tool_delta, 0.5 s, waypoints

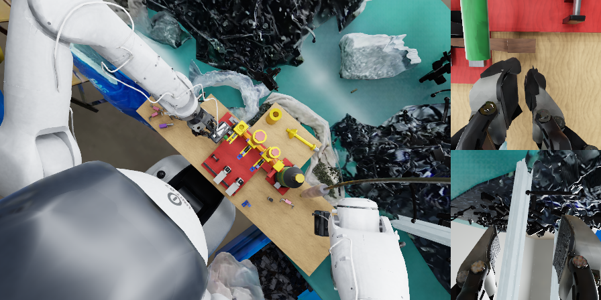R 405 700 -145, 53 83 -14, 6 12 99, 51. L -52 864 132, 38 85 -35, -68 0 -73, 3. Camera 985, 0 100 8, 100 0 0

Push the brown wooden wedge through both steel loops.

R500500500500500500501 L474533411513526485497
